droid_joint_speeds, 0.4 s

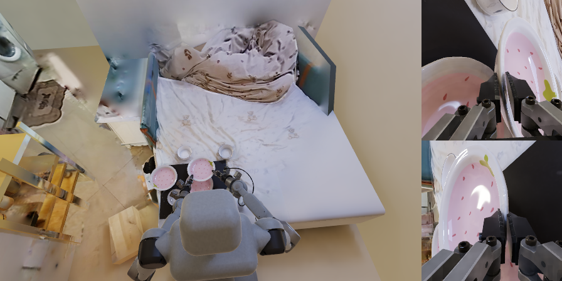R joints -59 62 -2 94 93 -15 21, 515 -43 101, 64 50 -58, -20 -62 -76, 7. L joints 72 -68 -2 -99 -87 -8 -21, 494 110 94, 83 -23 -50, 36 -47 81, 9. Camera -83 -5 1455, 54 -3 -84, -9 -100 -2

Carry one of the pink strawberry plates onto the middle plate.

[-0.21, -0.12, -0.06, 0.14, -0.10, 0.02, -0.17, 1.00, 0.42, -0.05, -0.04, -0.16, 0.19, -0.26, 0.14, 1.00]
